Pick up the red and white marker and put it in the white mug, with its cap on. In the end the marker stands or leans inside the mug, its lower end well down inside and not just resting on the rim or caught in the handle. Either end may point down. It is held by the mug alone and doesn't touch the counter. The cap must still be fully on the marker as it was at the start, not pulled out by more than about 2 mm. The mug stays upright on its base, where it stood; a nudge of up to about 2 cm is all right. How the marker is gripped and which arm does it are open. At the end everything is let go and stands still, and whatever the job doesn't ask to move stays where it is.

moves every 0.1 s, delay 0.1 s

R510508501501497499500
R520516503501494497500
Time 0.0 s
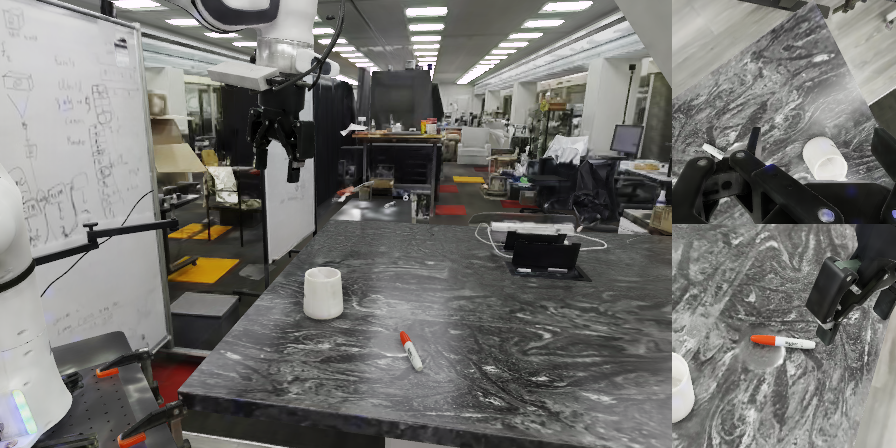C515 R473532436488599507431486571087e371453386

R538530505503489495500
R551543507504485493500
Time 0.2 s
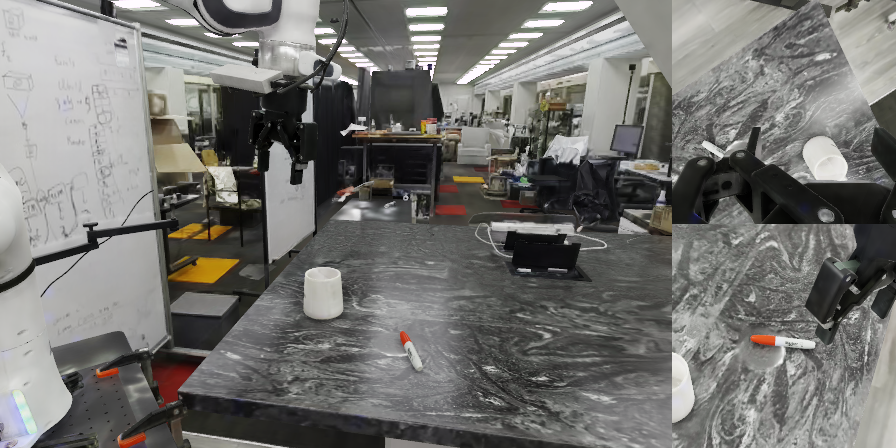C515 R477535437489599508428487568087e373453387

R559553508505482493500
R561557509506481493500
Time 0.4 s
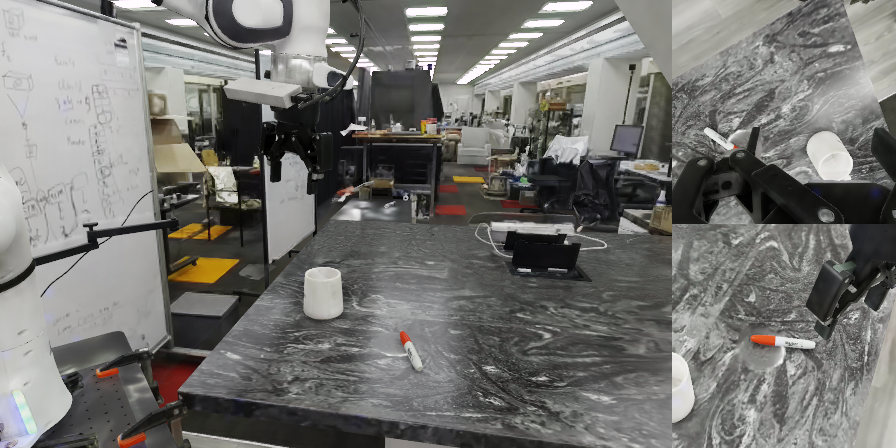C515 R485542437493599509422489561087e379452390

R560558510507481493500
R561557510507481493500
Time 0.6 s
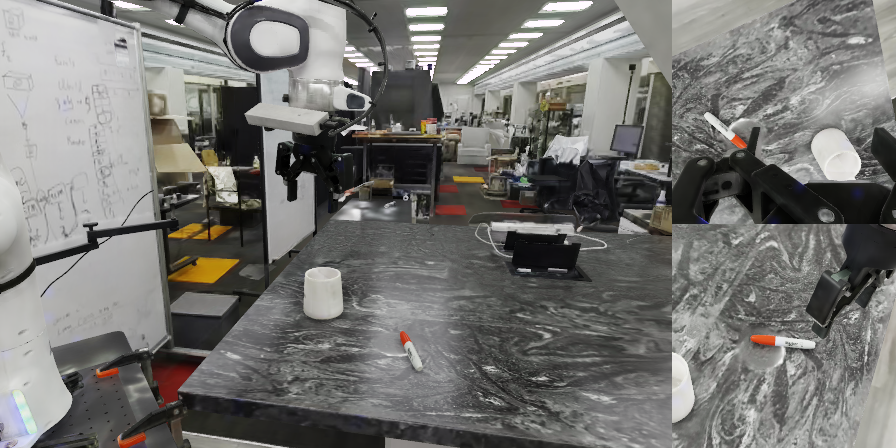C515 R492551438495599511416489553087e386453394

R561555510507481493500
R562555511507481493500
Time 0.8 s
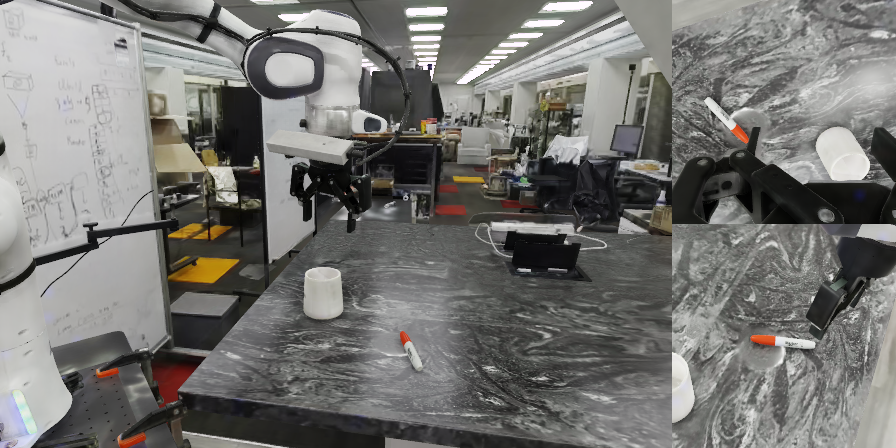C515 R499560439496599515411490545087e393454399

R562556510507480493500
R563558509507481493500
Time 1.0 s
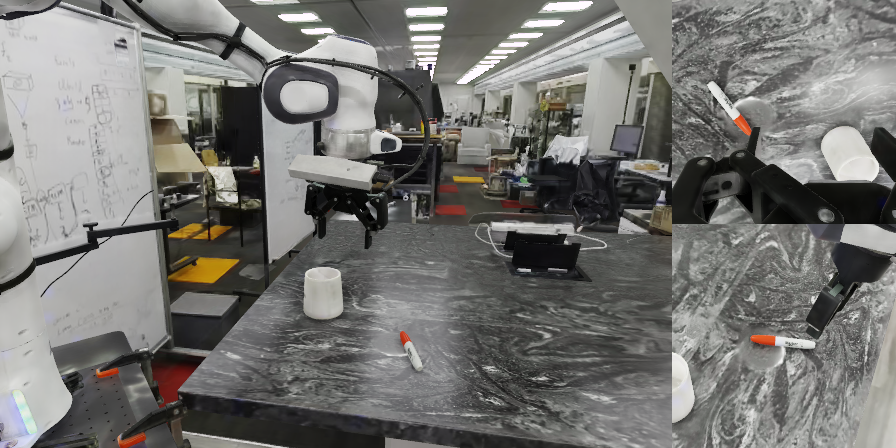C515 R507568441498598518407491535087e401457404

R562560507508481493500
R562561506508481493500
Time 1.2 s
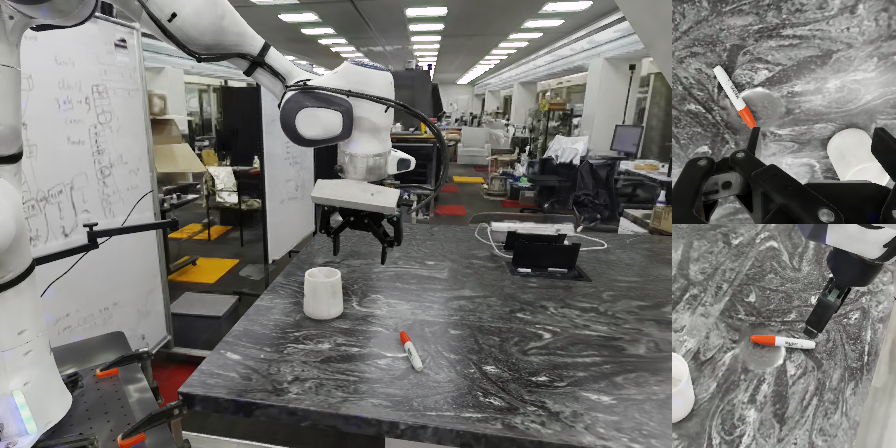C515 R514576442498598522404492526087e409461408

R560563507508481493500
R559564508509481494500
